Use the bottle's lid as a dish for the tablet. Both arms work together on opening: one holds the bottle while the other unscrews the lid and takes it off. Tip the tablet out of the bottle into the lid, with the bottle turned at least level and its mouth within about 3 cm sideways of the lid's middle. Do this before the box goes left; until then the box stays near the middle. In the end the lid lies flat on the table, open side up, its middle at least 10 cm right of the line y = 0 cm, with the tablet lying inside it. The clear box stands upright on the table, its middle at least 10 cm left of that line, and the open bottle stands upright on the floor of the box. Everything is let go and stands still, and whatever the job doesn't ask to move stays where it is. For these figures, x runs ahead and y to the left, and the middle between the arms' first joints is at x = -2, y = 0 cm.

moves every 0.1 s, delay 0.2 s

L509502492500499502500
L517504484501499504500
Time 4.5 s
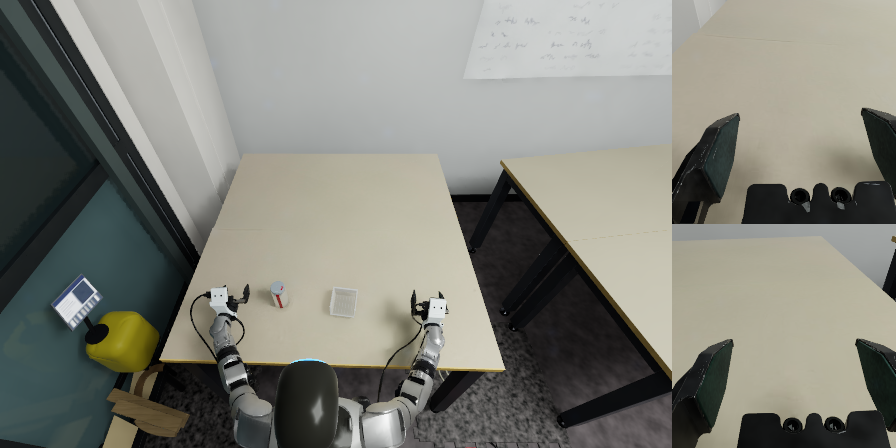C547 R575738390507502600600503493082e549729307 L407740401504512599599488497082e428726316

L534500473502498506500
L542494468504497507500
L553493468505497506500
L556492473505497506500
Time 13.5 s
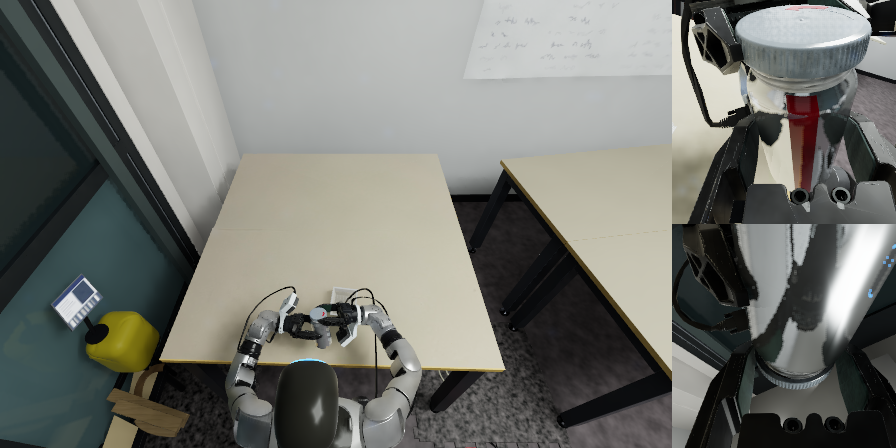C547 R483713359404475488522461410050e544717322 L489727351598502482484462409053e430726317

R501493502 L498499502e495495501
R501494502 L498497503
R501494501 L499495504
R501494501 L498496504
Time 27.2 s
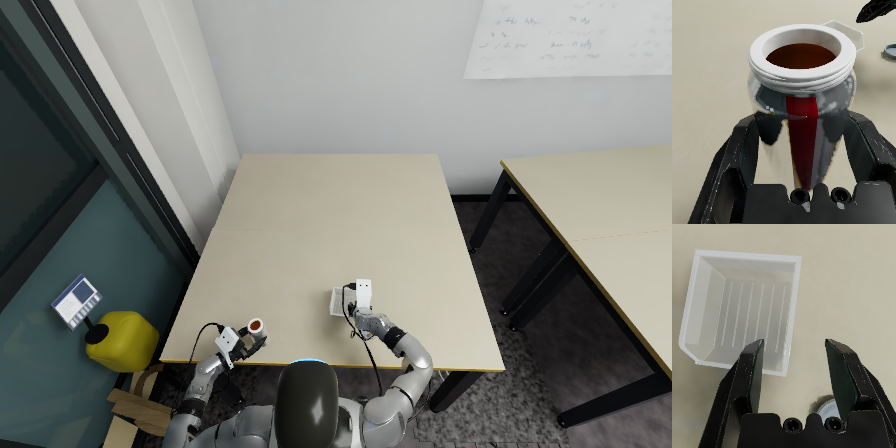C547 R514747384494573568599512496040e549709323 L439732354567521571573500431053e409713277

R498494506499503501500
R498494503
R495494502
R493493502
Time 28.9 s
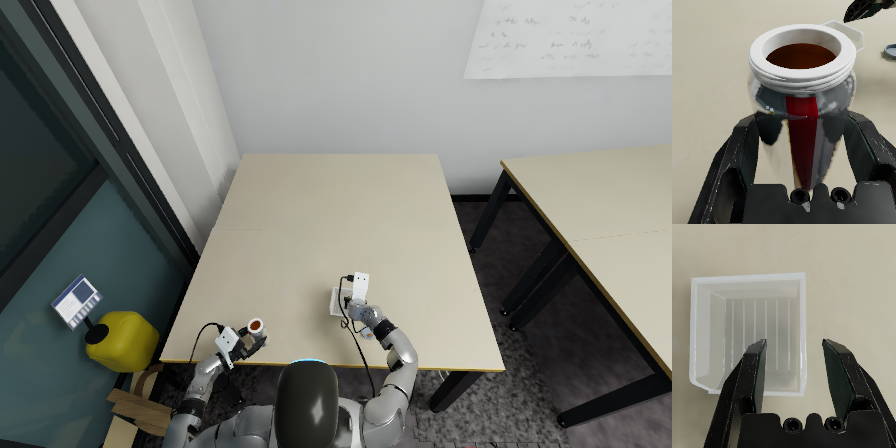C547 R513750389499576564598514485037e541711326 L439732354567521571573500431053e409713277

R507515505500502498492e490513498
R506506503500501498466
R506502503501500498470
R504503500500500498484
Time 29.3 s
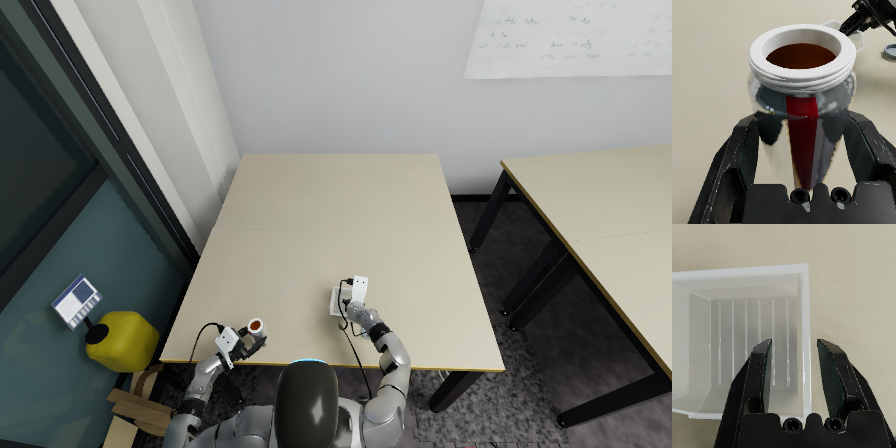C547 R513757391500576565598514484023e537715326 L439732354567521571573500431053e409713277

R502503499
R502503499
R502503499
R498492498500498499496
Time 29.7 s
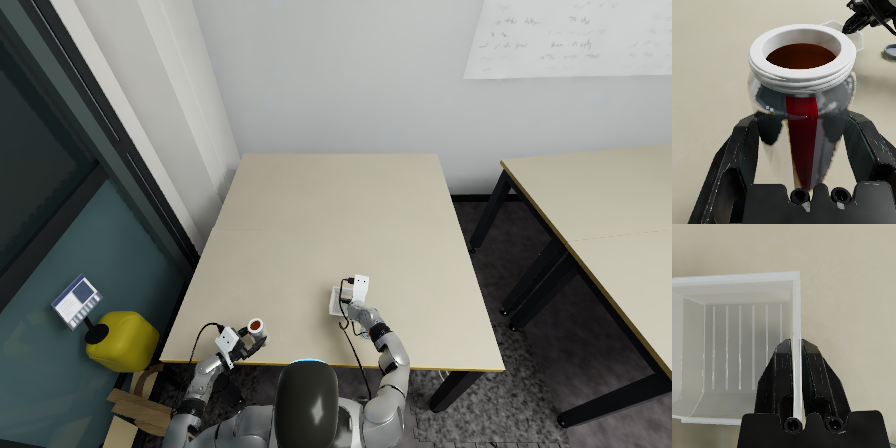C547 R513757391500576565598513484005e537715326 L439732354567521571573500431053e409713277

R494482497500496499496
R472480492500484500496
R450483489500475501496
R437490485499468501496
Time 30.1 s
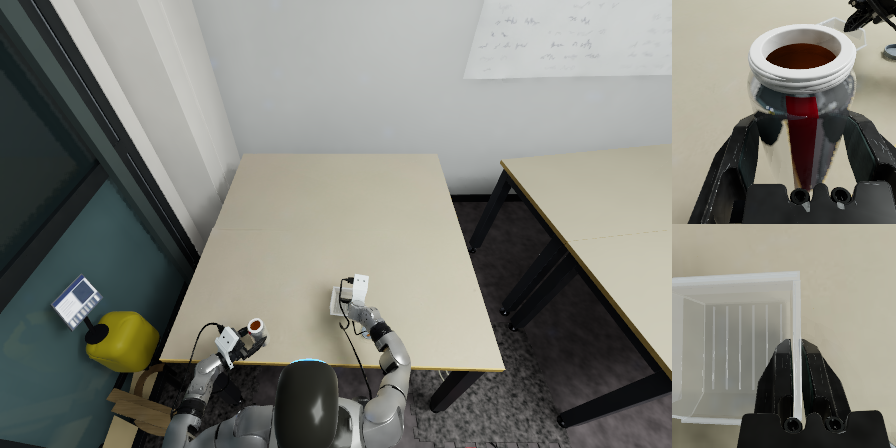C547 R513754391500576565599511487005e537715326 L439732354567521571573500431053e409713277

R433495482499465500496e478496507
R435499482499465500496e475496507
R440502483500468499496
R442503485501469499496
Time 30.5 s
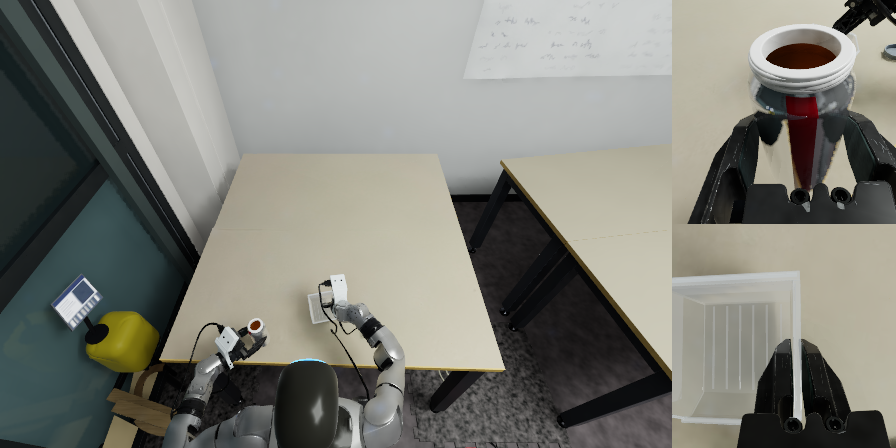C547 R491750386474576560596513524005e532712329 L439732354567521571573500431053e409713277

R441507483500469499496
R450511485500474499496
R461514490500479499496
R478517495500487499496
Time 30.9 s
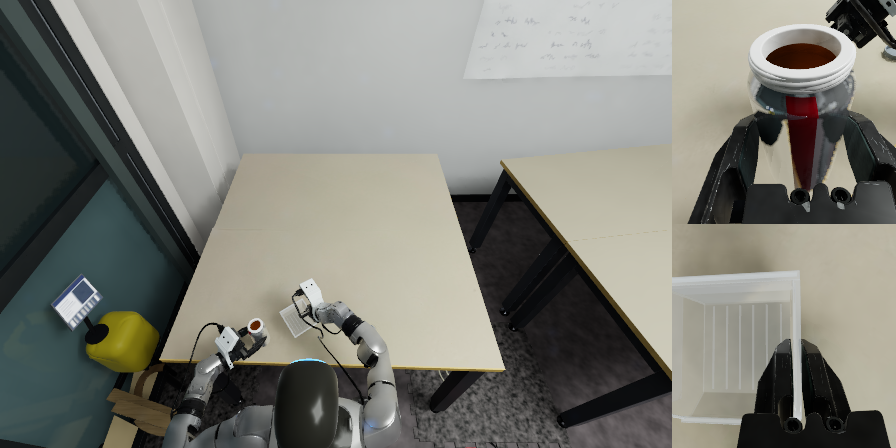C547 R469751380453575545579514559005e520709331 L439732354567521571573500431053e409713277

R491519500501494498496
R500513503
R501505503
R503502503
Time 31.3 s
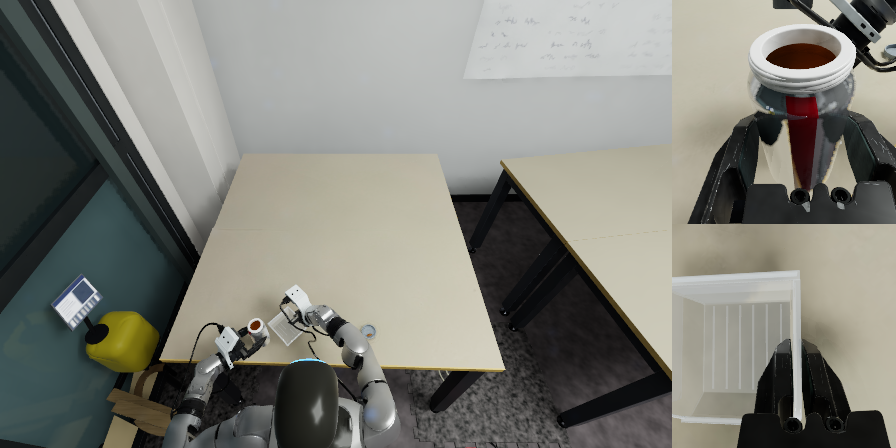C547 R460756377446576537569514571005e510707330 L439732354567521571573500431053e409713277

R503502501
R503502501
R502502501
R502502500
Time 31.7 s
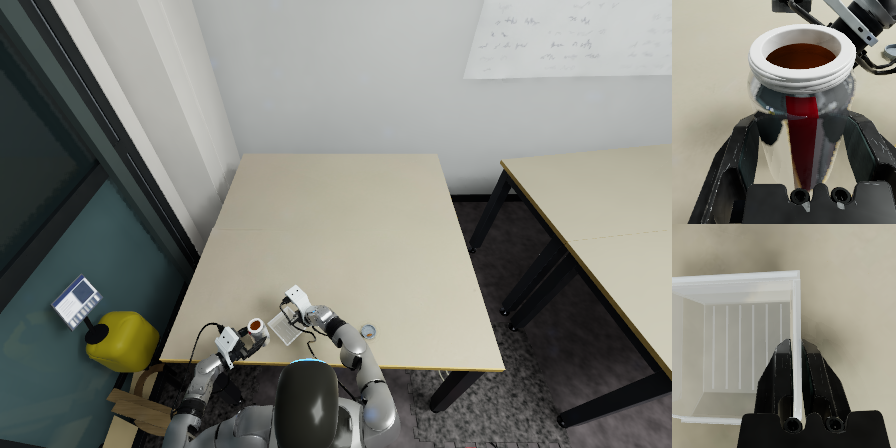C547 R460757377446575537569514571005e509707329 L439732354567521571573500431053e409713277

R502502500
R502502500
R502502500
R502501500500500500525
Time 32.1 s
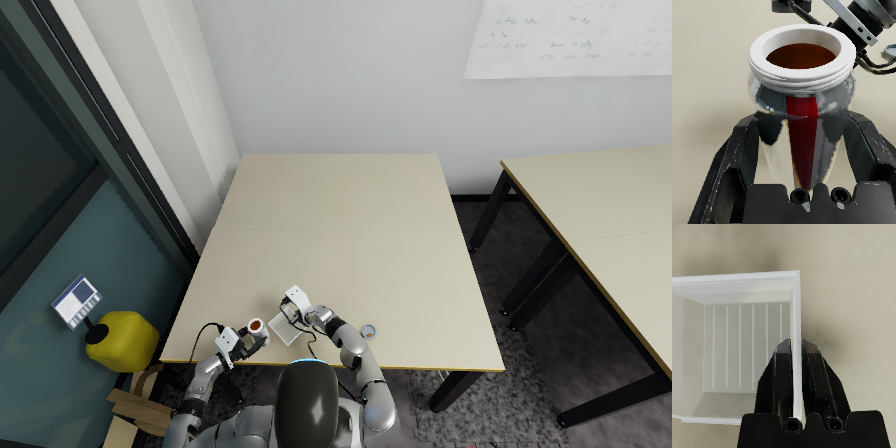C547 R460757378446575538569513572005e509707329 L439732354567521571573500431053e409713277

R501501500500500500525
R499499499499499501521
R495495499500499501506
R501482498501500501505 L504501504
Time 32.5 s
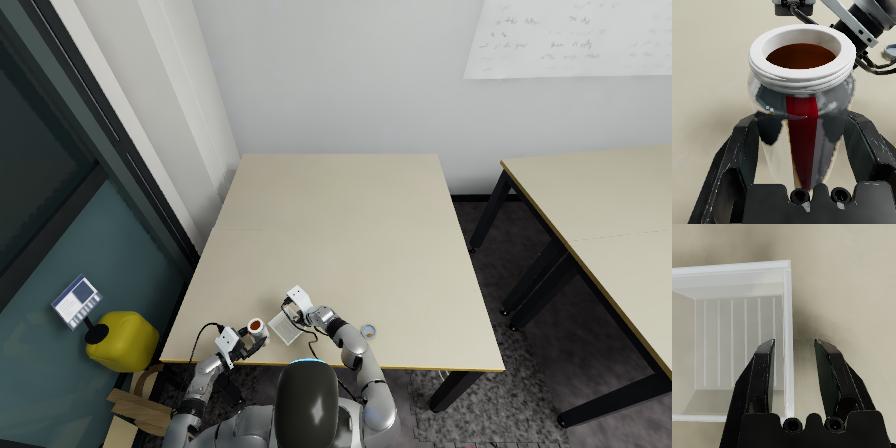C547 R462758378448576538570512571028e510708330 L439732354567521571573500431053e409713277

R506471495 L508502509
R521462492504501504513 L515505516
R532461488507503506511 L519510520498499500490
R549466493512506508521 L524513525
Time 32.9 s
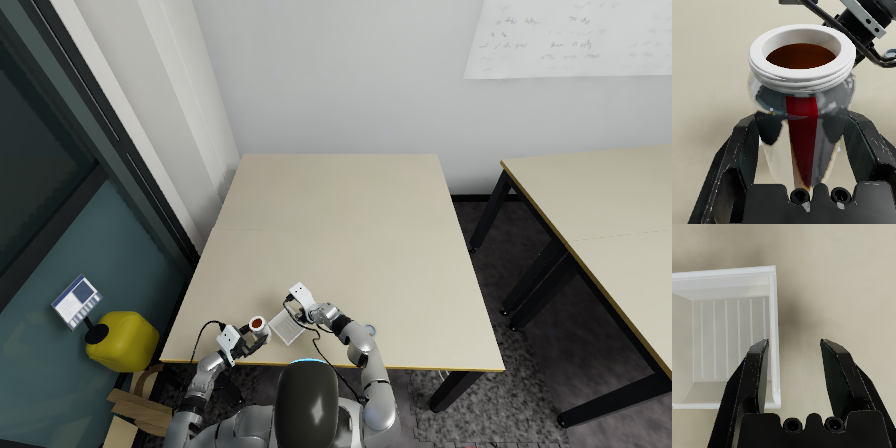C547 R466752378450576541571510570037e517707331 L441731356568519571572501431053e409714279

R550469495516506510516 L526515527497498501490
R554473500519508511523 L524516525497498501490
R553471502521508512516 L521516521497498502490
R541472505519507510515 L516513516497499502490
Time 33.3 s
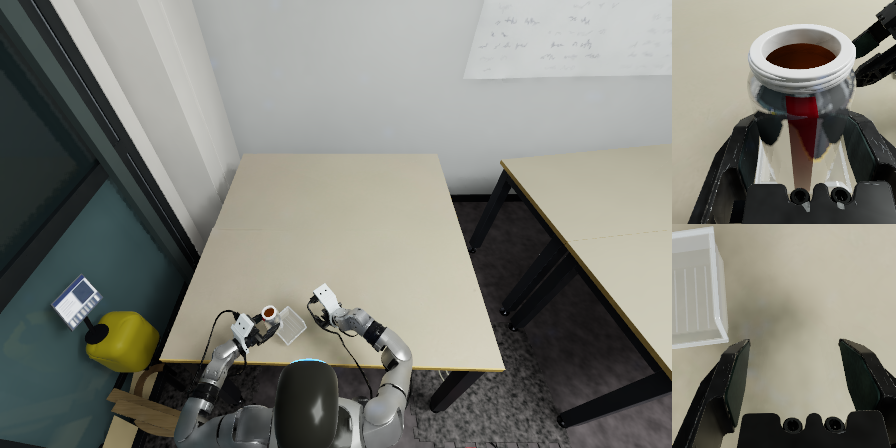C547 R487747376451569554578505563063e540712326 L449732366567518572573500432053e411719288

R531473507516505508508 L513510513
R513479506511502506500 L507507507
R507485505507502504500e504504493 L504504503
R499488504504500503500 L502502501
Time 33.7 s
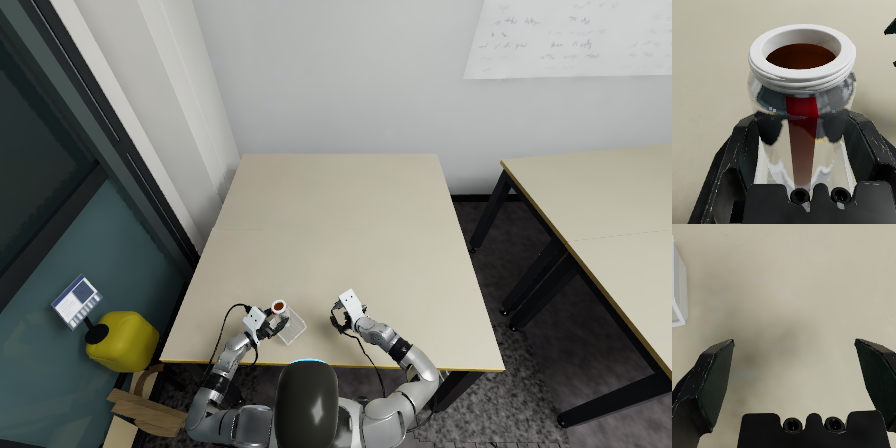C547 R502742376451555568582502557081e554714316 L454735371566520573574499433053e413723294

R501490504503501502500 L503500501
R502492503 L503500501
R501492504 L503500500
R501495502 L502499500
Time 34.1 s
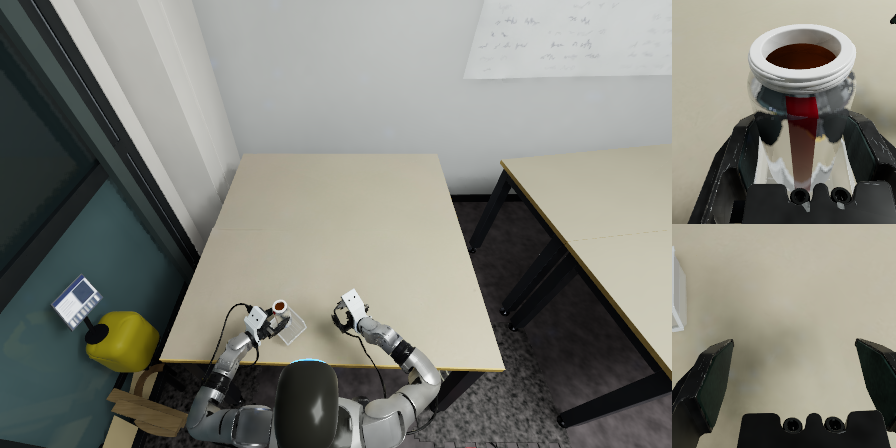C547 R502741376450552570582502557081e555715314 L455736372566521573574499433053e413723294

R501497502 L502499500
hold
hold
hold
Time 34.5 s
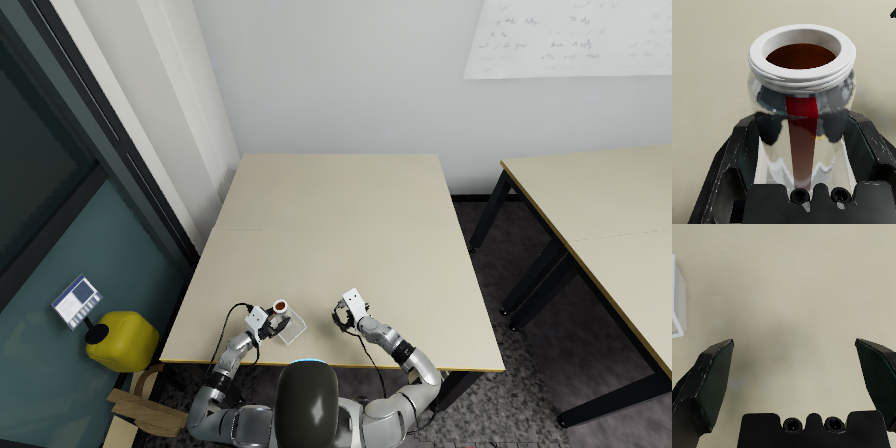C547 R502739377450550571583502556081e555715314 L455736372566521572574499433053e414723294

hold
L500510500
L501521500500501500490
L500531501501502500490
L500537500500503500490
L500531500
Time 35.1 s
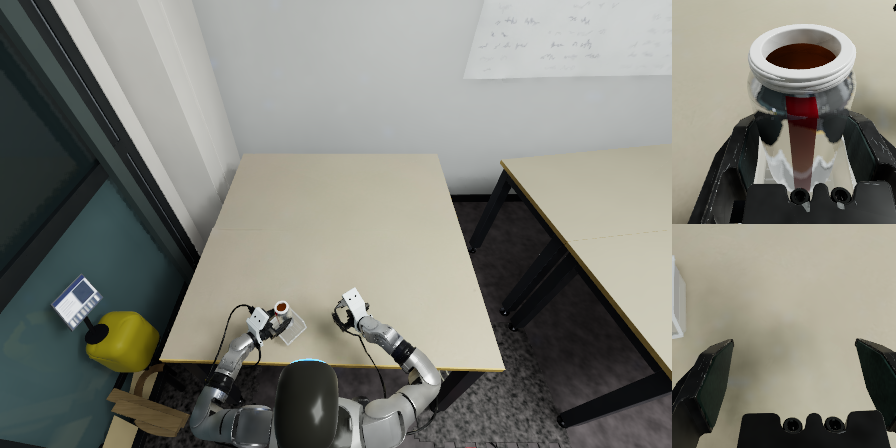C547 R502739377450550571583502556081e555715314 L456740372566520572574499433053e415725295

L499524499
L499512499
L500505499
L500502499500501501519
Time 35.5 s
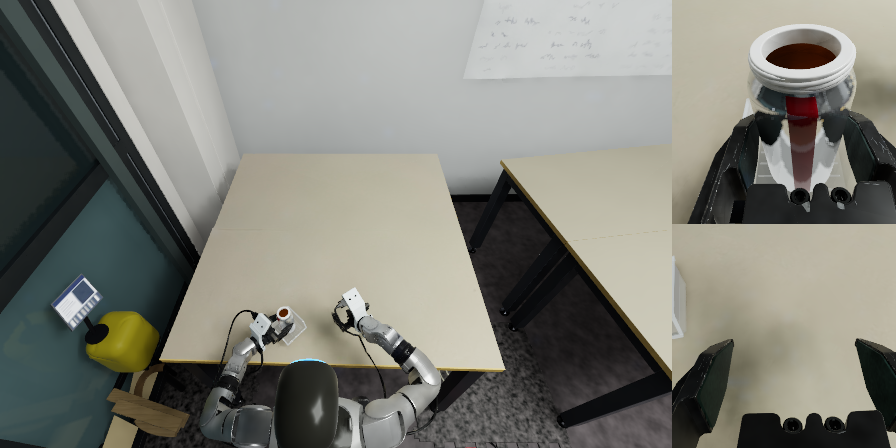C547 R502739377450550571583502556081e555715314 L456749372567520571573499432053e419730296

L501501498500501501519
L501500499500501500518
L500497499500501500505
L495490494500501500506
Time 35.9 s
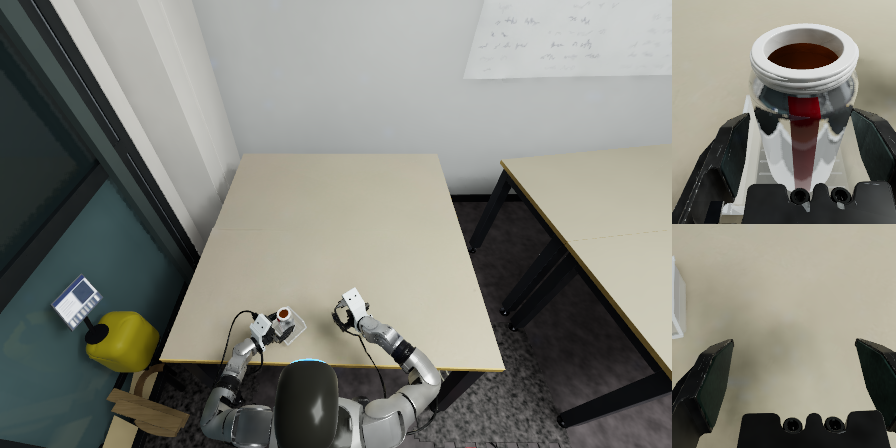C547 R502739377450550571583502556081e555715314 L456750372567520571573500431069e419730296

L491482489500500500505
L480476478500500499507
L473475470500500498505
L473477473
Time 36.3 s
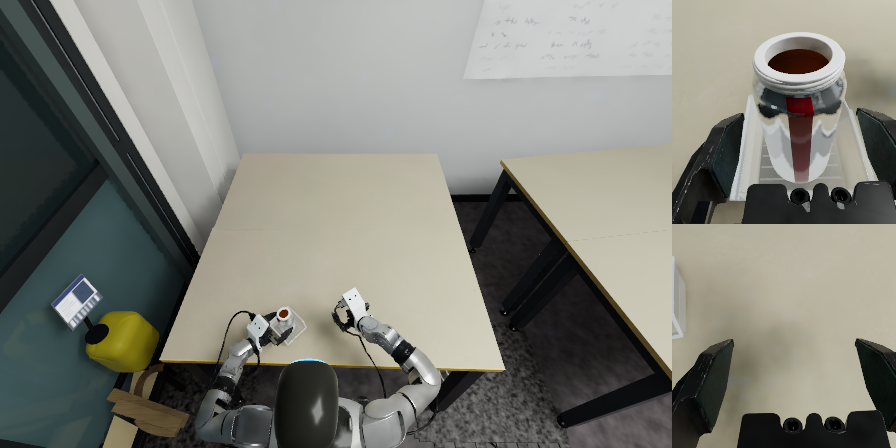C547 R502739377450550571583502556081e555715314 L453747369568522570572501430077e416727293

L480477480503500497500
L489484491503500498500
L494490497
L498495500
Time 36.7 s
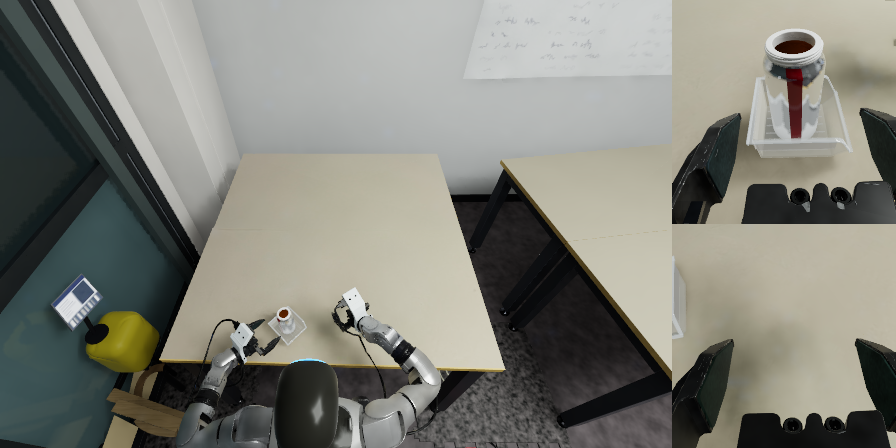C547 R502739377450550571583502556081e555715314 L445742360568522570572500431080e411721284

L498497500
L498498500
L497499500
L498499499
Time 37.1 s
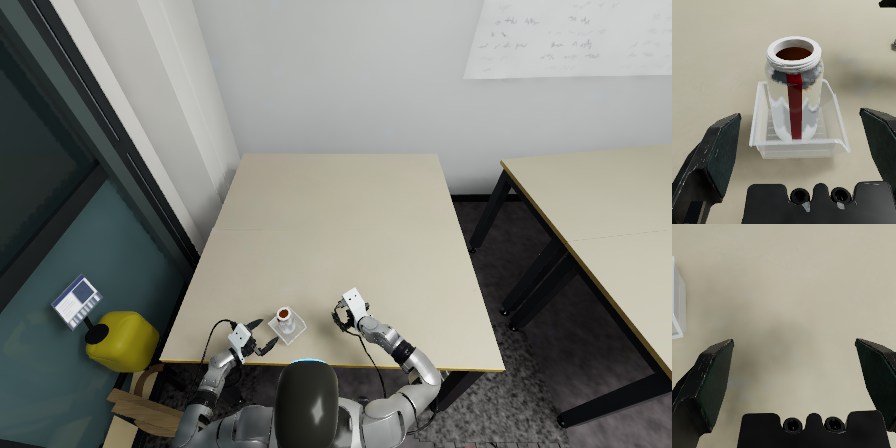C547 R502739377450550571583502556081e555715314 L444740360568521570572500430080e411720284

L498500499
hold
hold
hold
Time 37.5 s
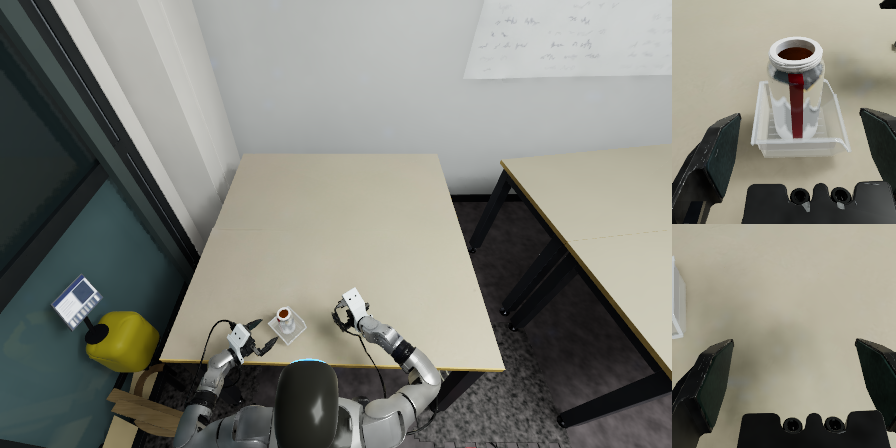C547 R502739377450550571583502556081e555715314 L444740360568521571572500431080e411720283

hold
hold
hold
hold
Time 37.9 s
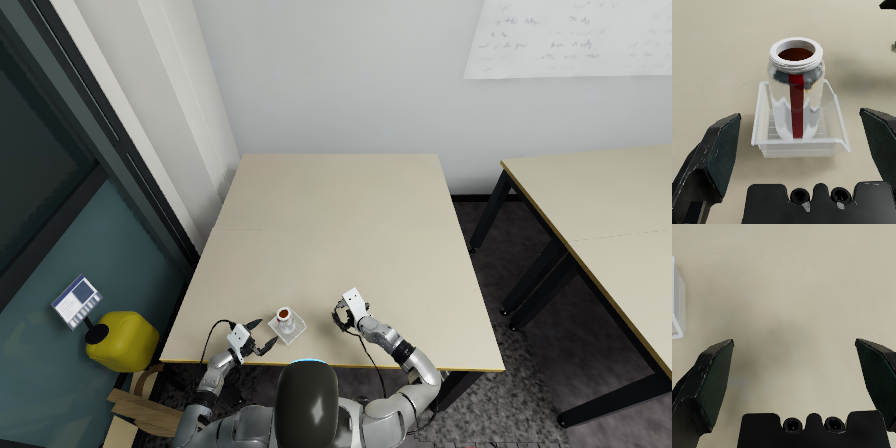C547 R502739377450550571583502556081e555715314 L444740360568520571572500431080e411719283

hold
hold
hold
hold
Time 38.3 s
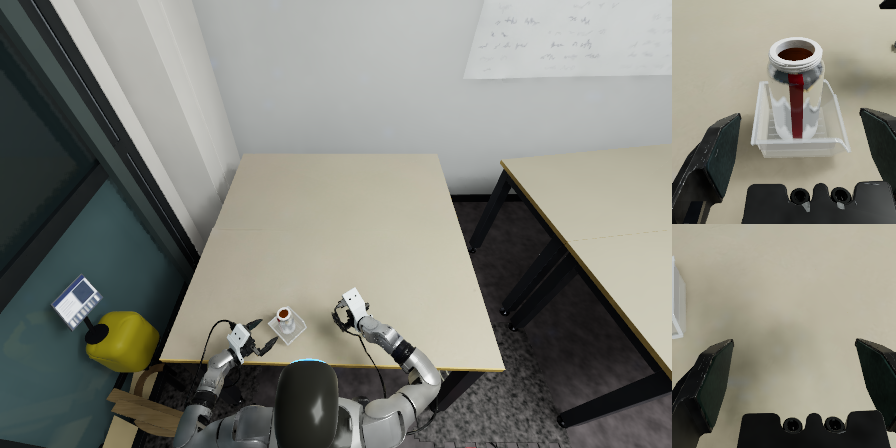C547 R502739377450550571583502556081e555715314 L444740360568520571572500431080e411719283

hold
hold
hold
hold
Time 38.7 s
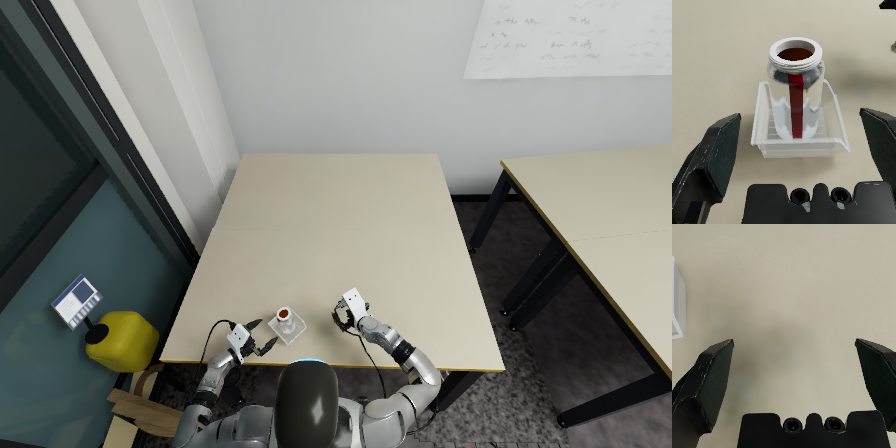C547 R502739377450550571583502556081e555715314 L444740360568520571572500431080e411719283

done
